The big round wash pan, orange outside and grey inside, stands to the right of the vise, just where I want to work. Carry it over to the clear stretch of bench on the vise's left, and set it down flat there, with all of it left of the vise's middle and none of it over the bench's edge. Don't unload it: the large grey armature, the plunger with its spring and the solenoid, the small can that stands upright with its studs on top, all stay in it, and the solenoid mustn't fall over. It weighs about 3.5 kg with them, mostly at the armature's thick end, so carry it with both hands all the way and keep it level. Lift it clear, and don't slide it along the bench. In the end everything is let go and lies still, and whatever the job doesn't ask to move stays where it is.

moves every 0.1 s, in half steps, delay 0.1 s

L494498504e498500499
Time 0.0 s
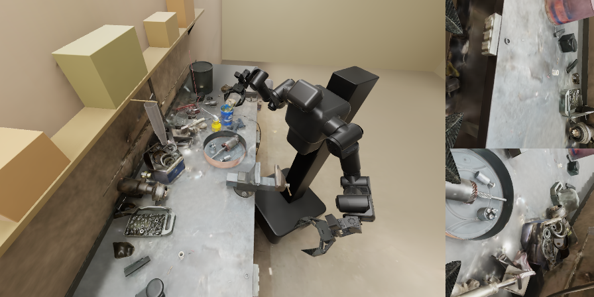C547 R513695531446560441426499567095e605706561 L582729321418557495496502600095e678716388

L473494514500506504500e490502493
L445486531502514510500e479506488
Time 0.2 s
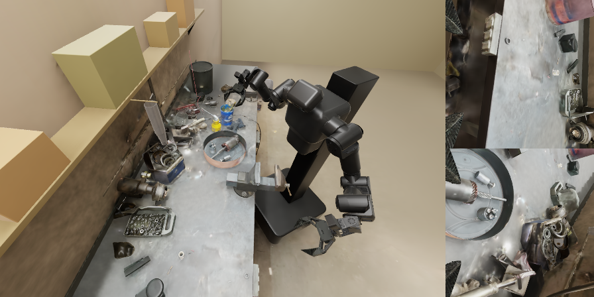C547 R513695531446560441426499567095e605706561 L580728322418556497497502600095e678716388

L419480548503520512500e468508480
L398470564502528514500e456508472
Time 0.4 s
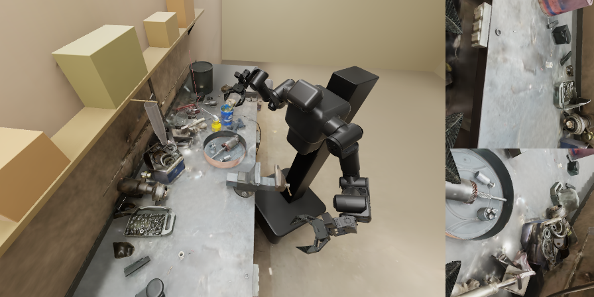C547 R513695531446560441426499567095e605706561 L574727325416554501502501600095e676717387

L382460583503534517500e447506468
L373450601504538520500e440506464
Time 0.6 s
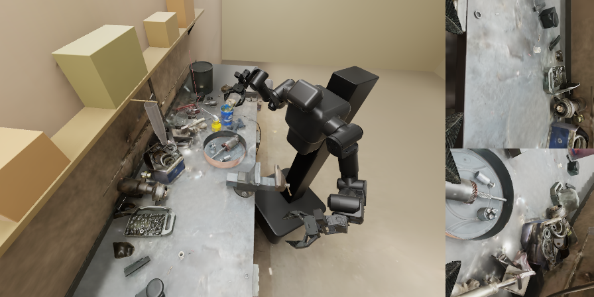C547 R513695531446560441426499567095e605706561 L564724333414549511513500599095e671718384

L372442618503542521500e434502462
L373434634501544521500e427498458
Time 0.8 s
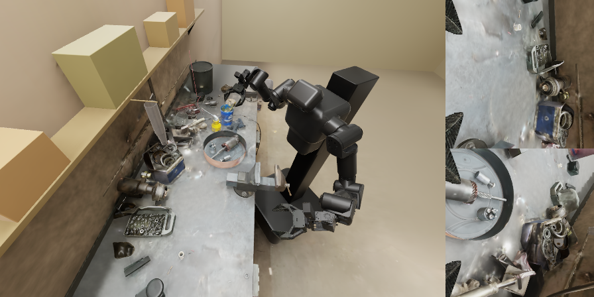C547 R513695531446560441426499567095e605706561 L548717347413541528531500595095e663718379

L382428647499548520500e422492455
L396424661499552520500e418486454
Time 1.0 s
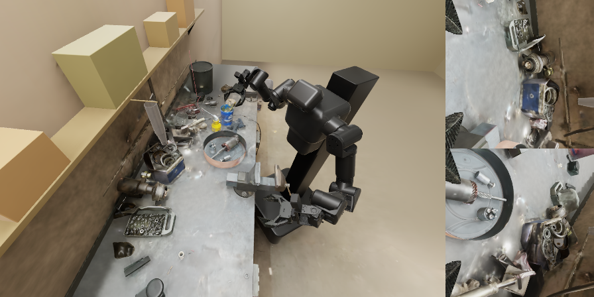C547 R513695531446560441426499567095e605706561 L538712358415536539542502591095e658718376

L414428665498552517500e418478454
L434436668496550513500e420472455
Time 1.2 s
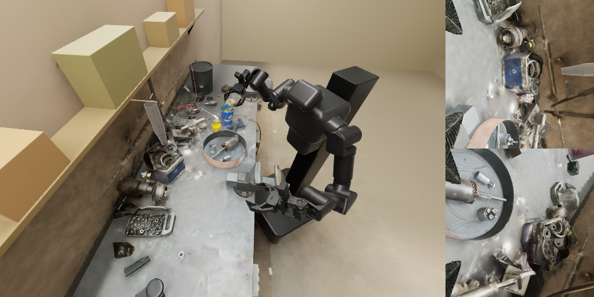C547 R513695531446560441426499567095e605706561 L528705375422530554558505581095e650716372

L453444666494550513500e422466455
L473456662494550508500e425458457
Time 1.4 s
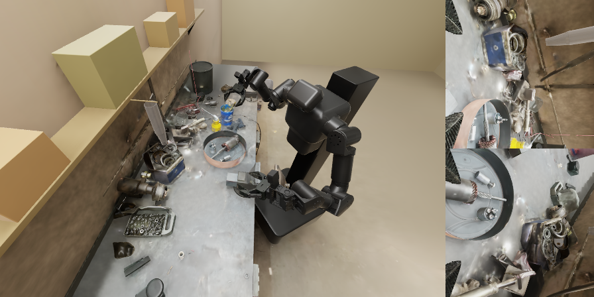C547 R513695531446560441426499567095e605706561 L523698393431527567572509569095e642713367

L488472650491546505500e427452458
L501486636488544501500e432448461
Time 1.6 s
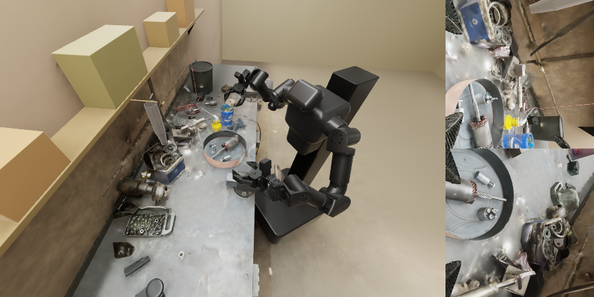C547 R513695531446560441426499567095e605706561 L520694414447527580585513552095e633708362

L511500619487540498500e439444461
L518512600488534497500e447442463
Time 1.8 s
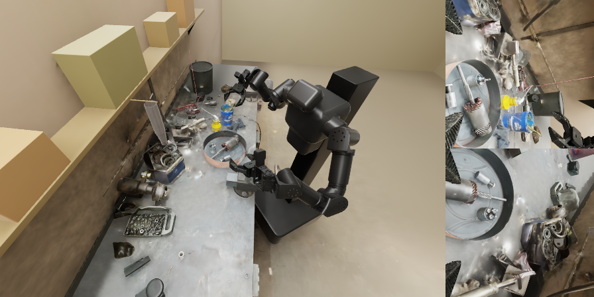C547 R513695531446560441426499567095e605706561 L522693427460530586591514538095e627702358

L523524580488530492500e454440467
L525532559486526491500e458440471
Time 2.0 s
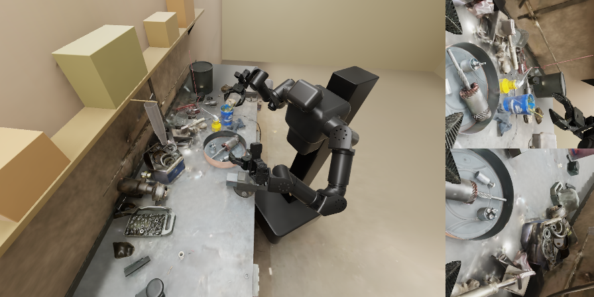C547 R513695531446560441426499567095e605706561 L525696436471534589596512527095e622697355

L523534540485520490500e464442474
L521538526486516489500e472444475
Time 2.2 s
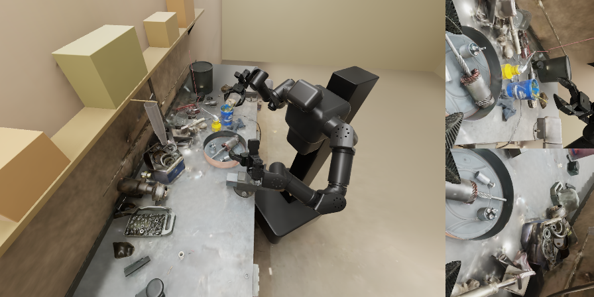C547 R513695531446560441426499567095e605706561 L527699441479539589598510519095e619691352

L517538515487514489500e477446478
L514538502489508490500e483452481
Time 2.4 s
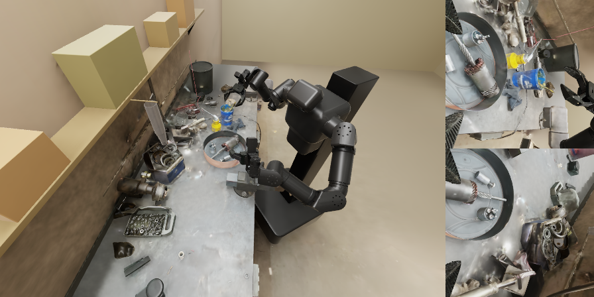C547 R513695531446560441426499567095e605706561 L529702442484542589599507514095e617687351

L512534494491504491500e490458484
L509528491491504491500e491464487
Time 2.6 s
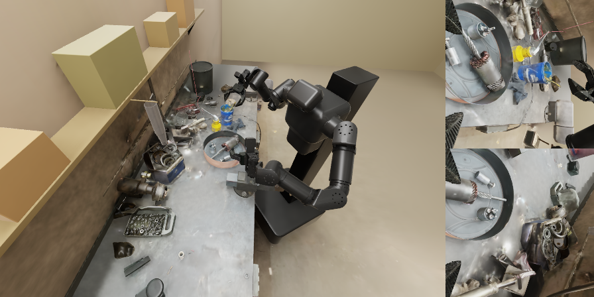C547 R513695531446560441426499567095e605706561 L531706443489546588599503511095e615682349

L505522489493502492500e492470489
L503514490495500496500e497478492
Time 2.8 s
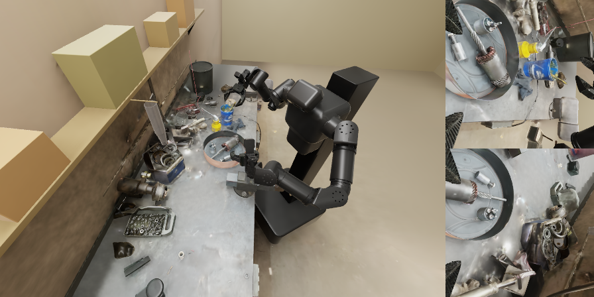C547 R513695531446560441426499567095e605706561 L532708442491549587600501510095e615679348

L500510491e500488496
L500504496e499494497
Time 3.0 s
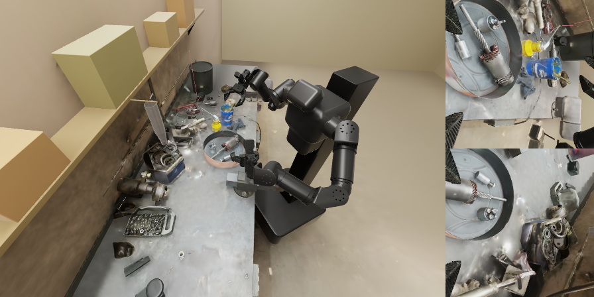C547 R513695531446560441426499567095e605706561 L532709441491549586600500510095e614677347

hold
hold
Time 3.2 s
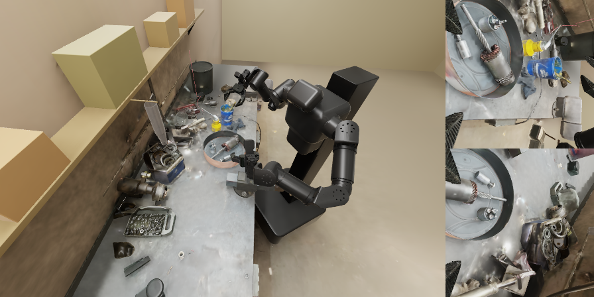C547 R513695531446560441426499567095e605706561 L532710441491550586600500510095e615677347

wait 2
R501504503e504498502
R502512505505498498500e513490511
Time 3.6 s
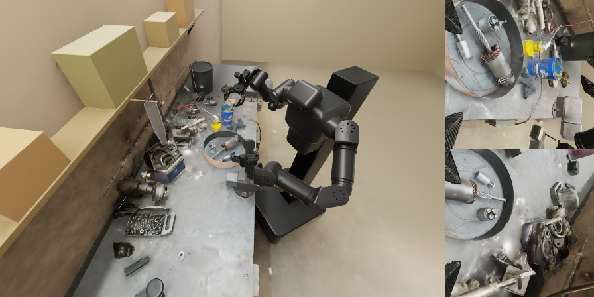C547 R513695531446560440425499567095e605706562 L532710441491550586599500510095e615677347

R505524513513496495500e524478520
R508532520519494493500e534464530
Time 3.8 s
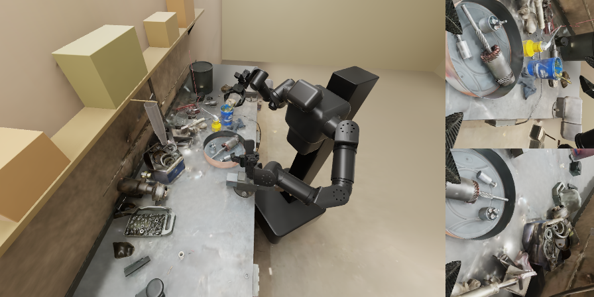C547 R513698532447562442425497566095e608704563 L532710441491550586599500510095e615677347

R511538523520492494500e544452537
R513542524523490493500e552438540
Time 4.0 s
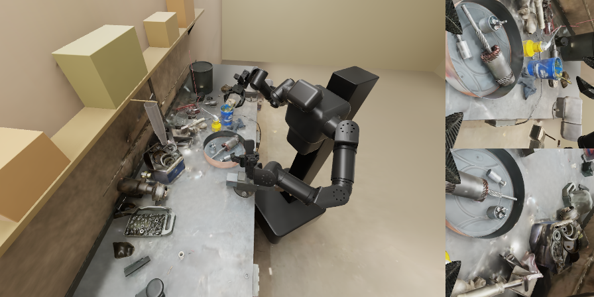C547 R514700533449566444423494564095e610701566 L532710441491550586599500510095e615677347

R516544521521488493500e553424546
R515540514519486493500e552412545
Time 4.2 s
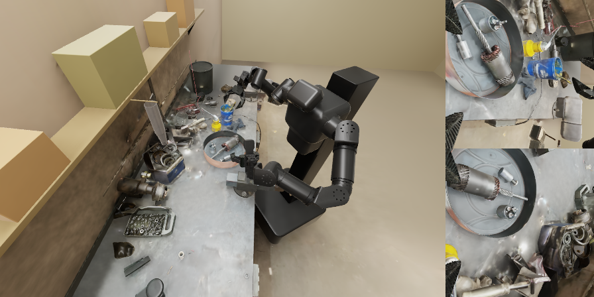C547 R515704535452570447420491560095e615695570 L532710441491550586599500510095e615677347

R514536507516488494500e547400545
R514528498511488496500e540390541
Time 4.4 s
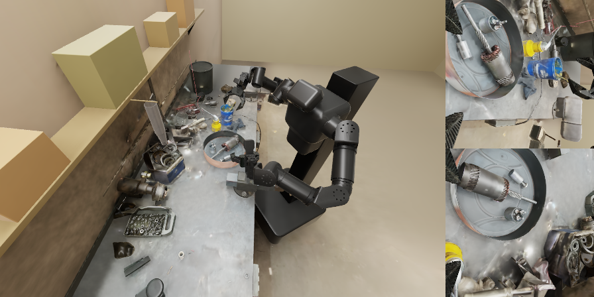C547 R515707535456574449417487554095e621683575 L532710441491550586599500510095e615677347

R511522490504490497500e532384535
R505516485499496497500e518380531
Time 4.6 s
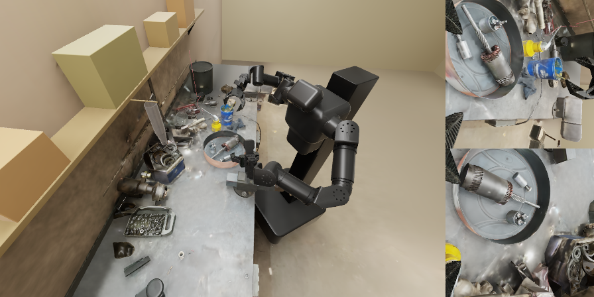C547 R516709533457574448415486551095e624672579 L532710441491550586599500510095e615677347

R501510480497500496500e506378525
R495504478493504497500e493382519
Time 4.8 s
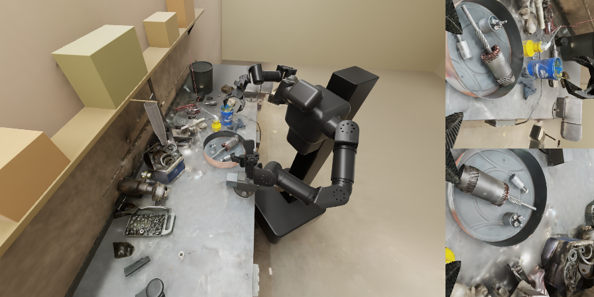C547 R515709530457572446415487551095e625663581 L532710441491550586599500510095e615677347

R487502480490510497500e485388513
R481502489488516497500e477398507
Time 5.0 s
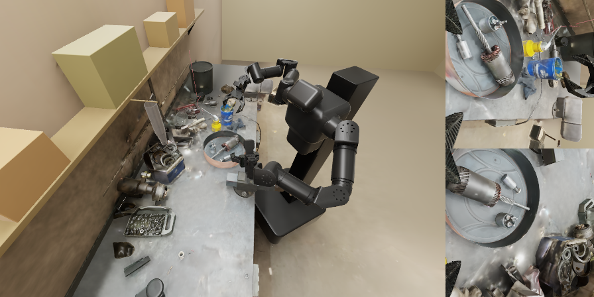C547 R513708527455570444416489554095e624652583 L532710441491550586599500510095e615677347

R477502493489518495500e470410503
R473504500492520494500e464422500
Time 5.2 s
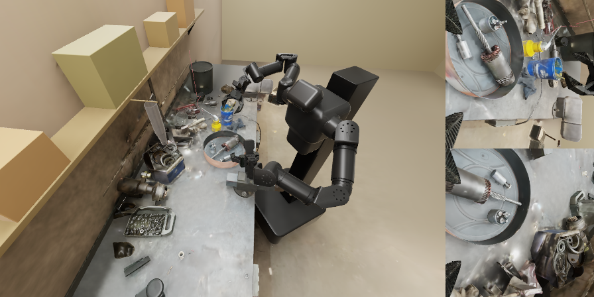C547 R510706526450566444421493561095e621640583 L532710441491550586599500510095e615677347

R473504505494520495500e466434497
R476506508494518495500e470448497
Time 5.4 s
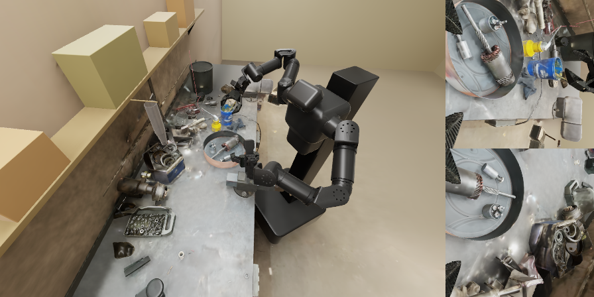C547 R506706526447565446426496567095e618634583 L532710441491550586599500510095e615677347

R482508509495514496500e478464496
R490508506499508497500e486478498
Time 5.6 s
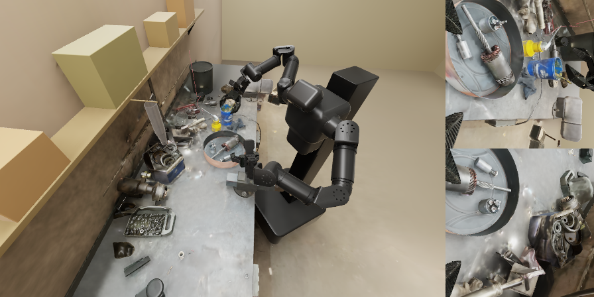C547 R504706526444564447430498572095e616630583 L532710441491550586599500510095e615677347

R496504503e495490497
hold
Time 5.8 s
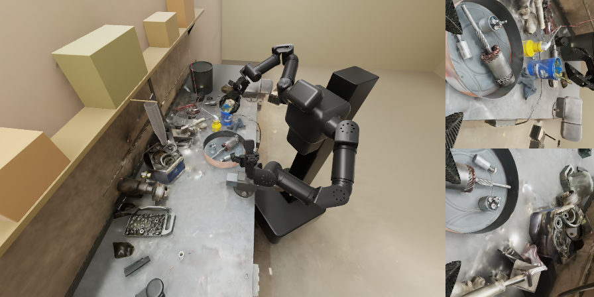C547 R504707527444565448431498572095e615629583 L532710441491550586599500510095e615677347

hold
hold
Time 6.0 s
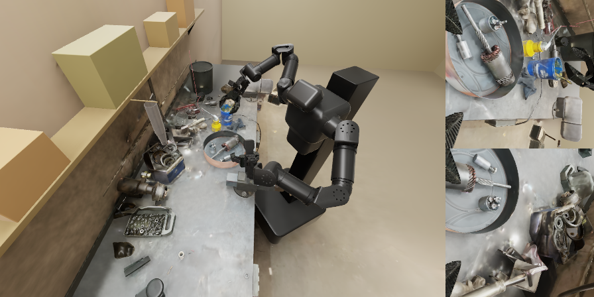C547 R504707527444565448431498572095e615628583 L532710441491550586599500510095e615677347

hold
R495508497500502500460 L504504511496506500460
R489514495502502501460 L507508521491510500460
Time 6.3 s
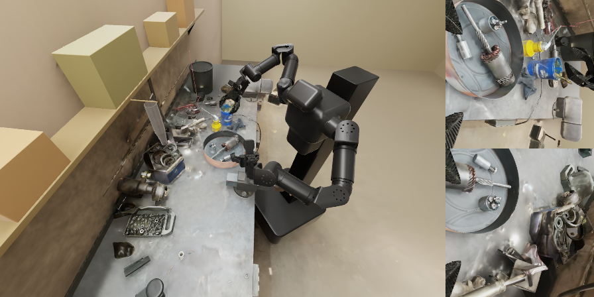C547 R503707527444565448431498573093e614629583 L532710441492550586600500510093e614677347

R479530488504504497460 L515516547484520501460
R468542483504508495468 L521524563479528501466
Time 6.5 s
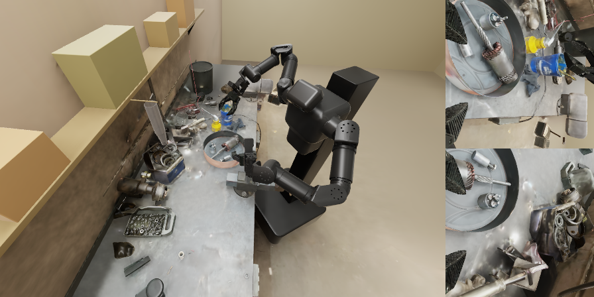C547 R501709526443565450432497574066e612629584 L533711444495554584600501505068e611676349

R459558474505508494484 L528534585472538502483
R452568470508508493492 L530546590468542502492
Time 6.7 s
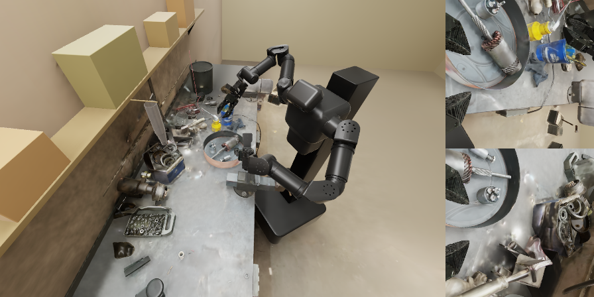C547 R497713525442567454435496576048e606631585 L535715450504561579600501494048e604674353

R450572465508508493500 L531556593465544503500
R451570463506510492500 L528568585463544502500
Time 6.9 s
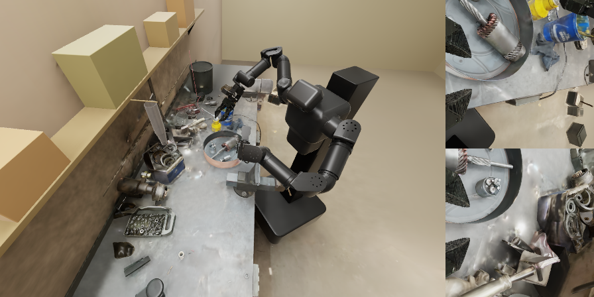C547 R490722522441570460439495579043e593635586 L539722462517573567597500475044e592672363

R459564469506508492500 L524566565469538500500
R465554472505506494500 L519560549475532501500
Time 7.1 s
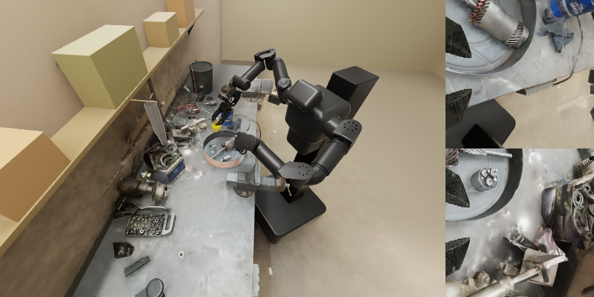C547 R485728519441572464442494582043e585639585 L542728469526580555592497461044e584670372

R476538482504504497500 L511546528481522502500
R486526487502502496500 L508532520488516501500
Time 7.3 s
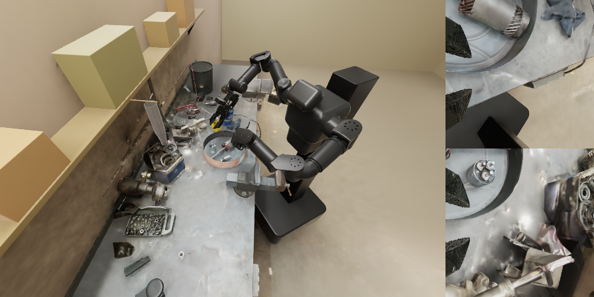C547 R483731518441573465444494583043e580641585 L543733472529583548589495455044e581669377

R494514495 L502516505494506499500
R499506497 L503506504
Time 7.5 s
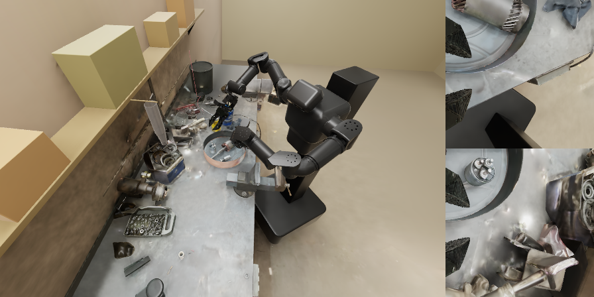C547 R482734517442574466444494583043e577642584 L543735473531584544587494452044e579669381

hold
hold
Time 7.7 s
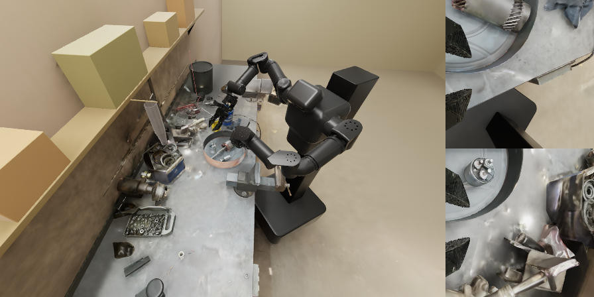C547 R482734517442574466444494583043e577642584 L543736473531585544587493452044e579669381

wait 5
R500512500 L500510500
R500522500 L501522498500502500500
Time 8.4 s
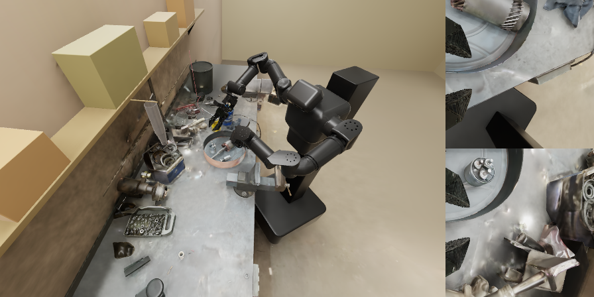C547 R481734517442574466444494583043e577642584 L543736473531585543587493452044e579669382

R501542498 L501542498500504500500
R501556498 L500554500500504500500
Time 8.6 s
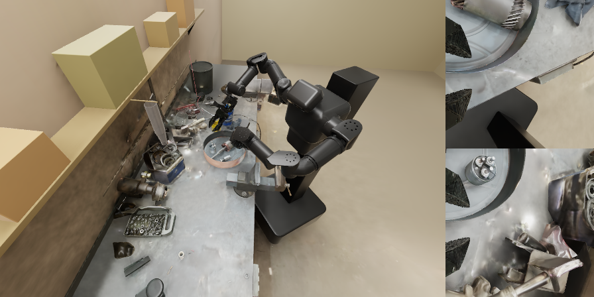C547 R481737517442574466445494583043e575643584 L543738473531585543587493450044e579670382

R505566498 L502560501
R504564497 L502560501
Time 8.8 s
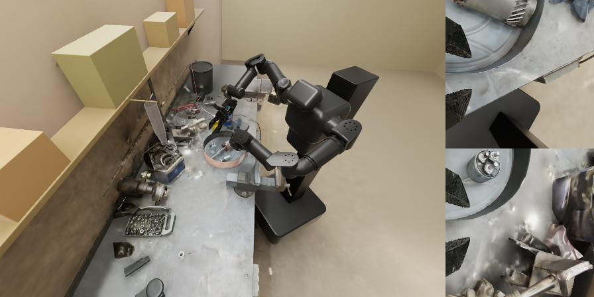C547 R481743517442574466445494583043e573645583 L543744473532585542586493449044e580672383

R505552498 L502548501
R505538498 L501534503
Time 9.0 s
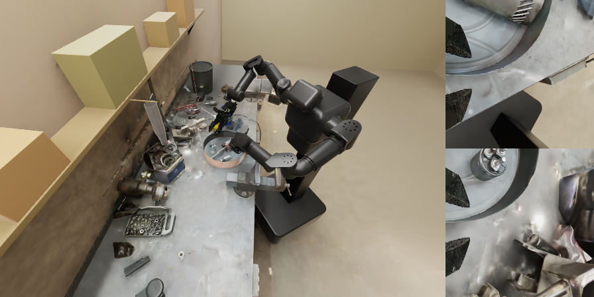C547 R481748517442574466445494583043e571646582 L543749473532585542586493449044e580675384

R501518498500500500460 L501516503502500501460
R501506498500500500460 L501506503502500501460
